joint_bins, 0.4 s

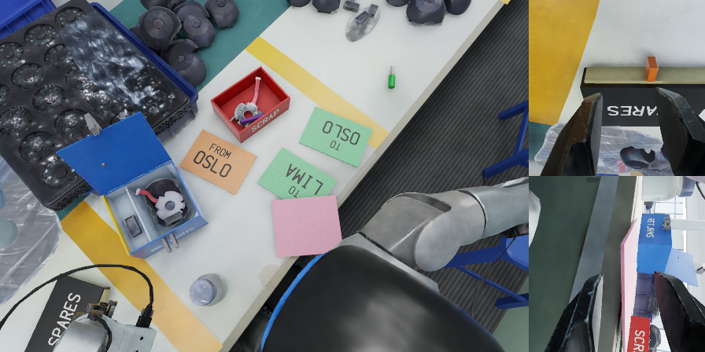R joints 46 -51 35 10 -87 -1 -73, 8 -158 10, 70 68 -19, 15 13 98, 34. L joints -106 80 -118 -9 26 -22 -47, 299 222 70, 32 10 -94, -32 95 -1, 34. Camera 102 10 690, 18 -25 -95, -82 -57 0

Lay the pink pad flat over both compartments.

121 133 130 116 127 127 148 99 128 128 128 128 128 128 128 105
